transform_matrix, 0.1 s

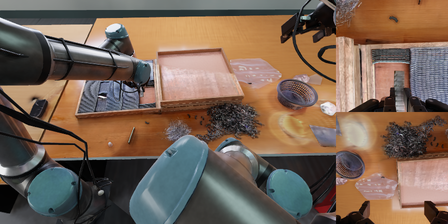R 373 -369 424, 49 -1 -87, -1 100 -2, 87. L 507 148 73, 2 -17 -99, -9 98 -17, 18. Camera -119 1 728, 60 2 -80, 1 -100 -1
right matrix: -0.874 -0.007 0.486 0.373 -0.015 1.000 -0.013 -0.369 -0.485 -0.018 -0.874 0.424; gripper: 0.087
left matrix: -0.996 -0.089 0.017 0.507 -0.091 0.982 -0.168 0.148 -0.002 -0.169 -0.986 0.073; gripper: 0.018

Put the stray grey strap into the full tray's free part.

left matrix: -0.994 -0.106 0.021 0.519 -0.108 0.979 -0.173 0.125 -0.002 -0.174 -0.985 0.063; gripper: 0.000
